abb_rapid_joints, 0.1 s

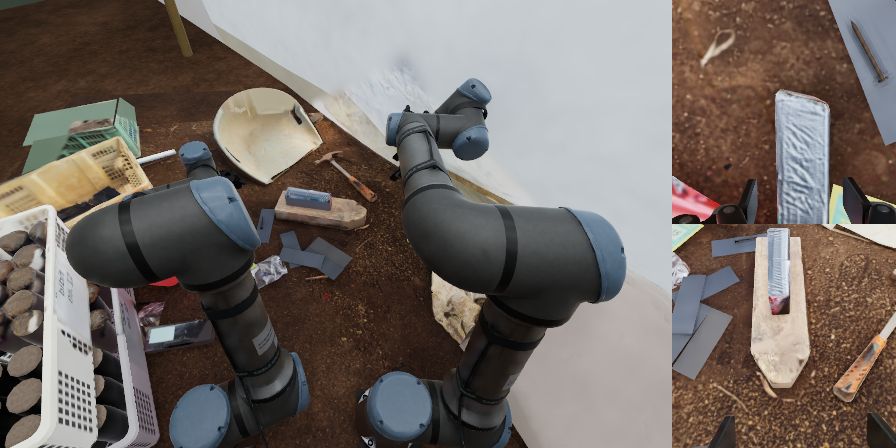R joints -99 -107 -87 -72 120 -82, 615 -282 248, 14 48 -86, 96 -27 0, 88. L joints -70 -110 -105 -55 90 49, 578 259 63, -1 0 -100, -49 -87 0, 62. Camera -106 -62 919, 62 -4 -79, -7 -100 0
T_ROB_R: MoveAbsJ [-98.8,-107.3,-86.9,-71.7,119.8,-82.0], vmax, fine, tool0;
T_ROB_R: g_MoveTo 87.6;
T_ROB_L: MoveAbsJ [-70.0,-110.5,-105.0,-54.7,90.1,49.4], vmax, fine, tool0;
T_ROB_L: g_MoveTo 62.0;

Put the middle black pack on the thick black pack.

T_ROB_L: MoveAbsJ [-70.1,-112.8,-106.7,-50.7,90.1,49.3], vmax, fine, tool0;
T_ROB_L: g_MoveTo 61.9;
